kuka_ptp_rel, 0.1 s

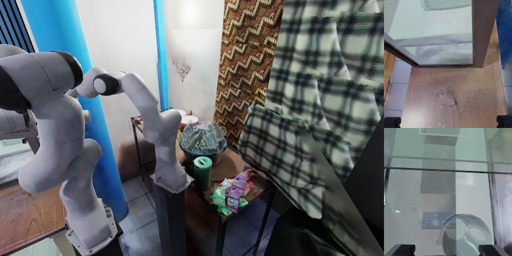R joints 20 41 10 -91 121 136 -10, 662 238 67, 39 91 -13, -4 -12 -99, 51. L joints 13 -29 7 -160 12 154 63, 398 359 135, 35 17 -92, -9 -97 -21, 78. Camera -681 242 590, 63 -61 -47, -69 -72 0

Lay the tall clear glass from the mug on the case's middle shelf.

R: PTP_REL {A1 -1.32, A2 -1.83, A3 -0.29, A4 -2.77, A5 -0.74, A6 -1.87, A7 -0.14}
R: GRIP(68.2)
